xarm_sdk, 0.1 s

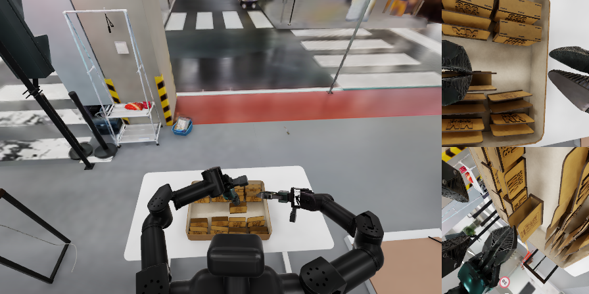R 509 -190 214, 34 88 -33, -55 47 69, 49. L 494 -78 159, -1 -42 -91, -100 -1 1, 3. Camera -98 42 1249, 69 -3 -72, -5 -100 -1
right.set_servo_cartesian([509.5, -190.1, 214.5, 115.8, 40.4, 176.2])
right.set_gripper_position(439)
left.set_servo_cartesian([493.6, -78.2, 158.8, 179.2, -25.1, -89.2])
left.set_gripper_position(23)

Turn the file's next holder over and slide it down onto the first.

right.set_servo_cartesian([508.8, -189.3, 212.0, 109.1, 37.4, 171.0])
right.set_gripper_position(445)
left.set_servo_cartesian([496.0, -76.8, 191.0, 175.6, -29.6, -83.1])
left.set_gripper_position(0)
